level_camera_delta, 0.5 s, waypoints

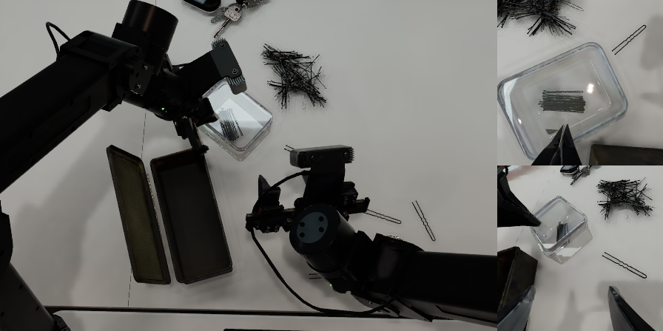R 10 776 239, -40 52 76, 90 39 20, 66. L -96 784 340, 47 88 8, 37 -12 -92, 0. Camera 844, -5 95 32, 100 5 0

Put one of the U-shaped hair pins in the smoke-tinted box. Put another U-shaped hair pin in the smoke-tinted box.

R546498430431600532468 L541472486503529521515
